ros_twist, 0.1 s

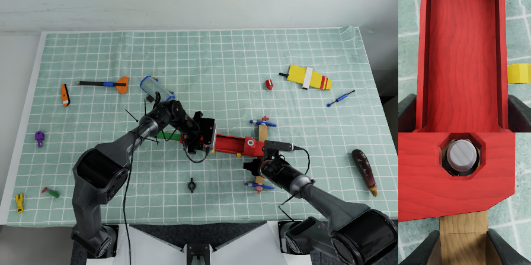R 217 -219 31, 28 -4 -96, -16 -99 0, 30. L 304 -31 64, -11 -48 -87, -98 18 3, 58. Camera 6 0 928, 36 -1 -93, -2 -100 0

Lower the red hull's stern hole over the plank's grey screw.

right_twist: {linear: {x: 0.000, y: 0.000, z: 0.000}, angular: {x: 0.00, y: 0.00, z: 0.00}}
right_gripper: {position: 0.017}
left_twist: {linear: {x: -0.001, y: 0.000, z: -0.005}, angular: {x: 0.00, y: 0.00, z: 0.00}}
left_gripper: {position: 0.045}
